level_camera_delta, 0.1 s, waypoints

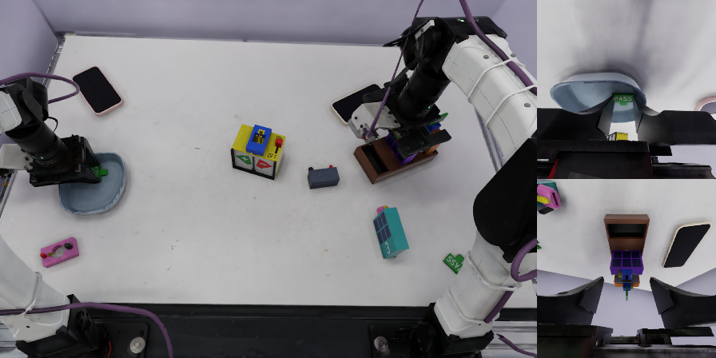R 306 574 400, 1 100 1, -41 -1 91, 95. L -368 681 344, -3 100 1, -23 -1 97, 39. Camera 698, 3 90 44, 100 -3 0

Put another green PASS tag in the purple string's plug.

R505490495500519505498 L500490495501500500461
